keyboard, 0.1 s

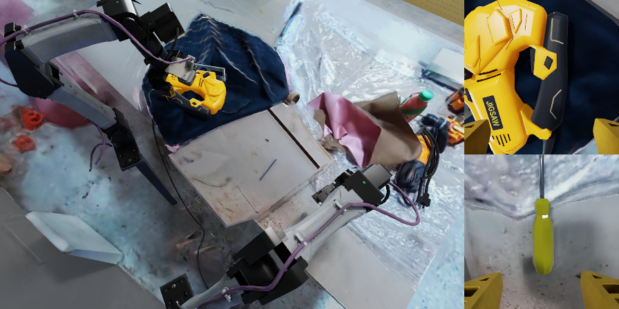R 287 688 166, 12 99 10, 54 1 -84, 54. L -172 552 535, 28 95 10, -39 21 -90, 72. Camera 776, 0 89 45, 100 0 0

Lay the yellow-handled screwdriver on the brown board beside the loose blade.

R> x1
